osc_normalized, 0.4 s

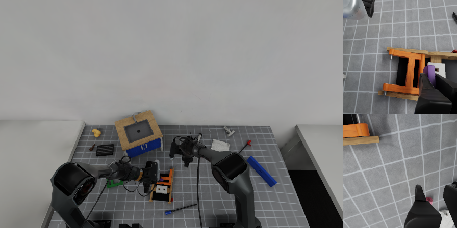R 359 -113 69, 23 -9 -97, 95 -17 24, 34. L 225 39 78, 9 -59 -80, -99 3 -14, 10. Camera -78 -27 965, 63 1 -78, 1 -100 0

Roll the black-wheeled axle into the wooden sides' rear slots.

[0.000, 0.000, 0.000, 0.000, 0.000, 0.000, 0.29, -0.118, -0.019, -0.042, -0.039, 0.180, -0.083, 1.00]
